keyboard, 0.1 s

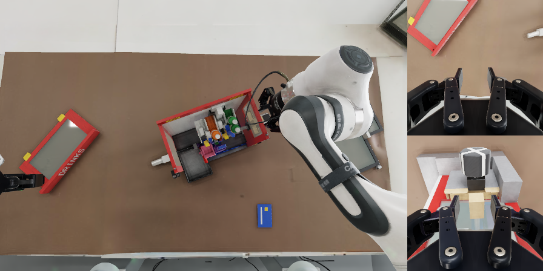R 204 709 161, -23 97 -10, 32 -2 -95, 45. L -399 549 -30, 0 100 0, 100 0 6, 41. Camera 890, 2 99 14, 100 -2 0

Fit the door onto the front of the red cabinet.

R> d2 r8 w1 x1
